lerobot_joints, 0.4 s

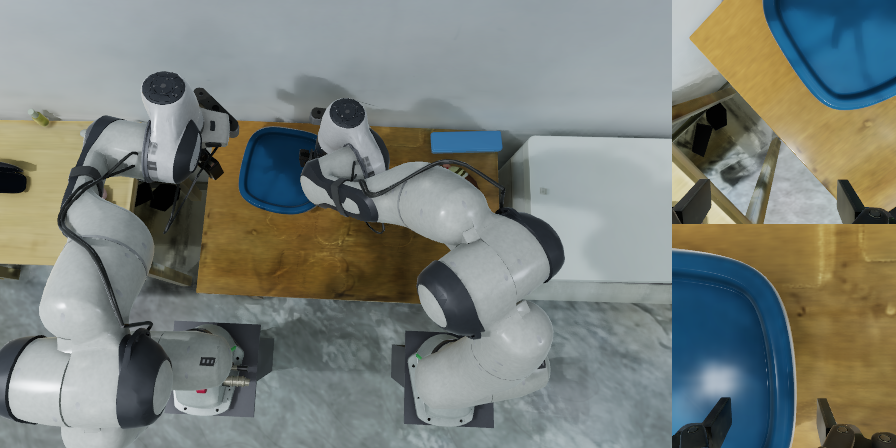R joints 13 17 20 -126 2 146 30, 477 23 115, 0 13 -99, -1 -99 -13, 63. L joints 2 -16 -4 -141 5 123 37, 438 306 256, -3 8 -100, -66 -75 -4, 88. Camera 69 -19 1358, 21 0 -98, 4 -100 0
{"right_j1.pos": 12.9, "right_j2.pos": 17.4, "right_j3.pos": 19.9, "right_j4.pos": -126.0, "right_j5.pos": 2.0, "right_j6.pos": 146.0, "right_j7.pos": 30.4, "right_grip.pos": 72, "left_j1.pos": 1.7, "left_j2.pos": -15.7, "left_j3.pos": -3.6, "left_j4.pos": -140.7, "left_j5.pos": 4.9, "left_j6.pos": 122.6, "left_j7.pos": 36.6, "left_grip.pos": 100}

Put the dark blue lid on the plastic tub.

{"right_j1.pos": 13.6, "right_j2.pos": 7.7, "right_j3.pos": 21.7, "right_j4.pos": -120.0, "right_j5.pos": 5.8, "right_j6.pos": 131.5, "right_j7.pos": 32.5, "right_grip.pos": 100, "left_j1.pos": 1.7, "left_j2.pos": -15.7, "left_j3.pos": -3.6, "left_j4.pos": -140.7, "left_j5.pos": 4.9, "left_j6.pos": 122.6, "left_j7.pos": 36.6, "left_grip.pos": 100}
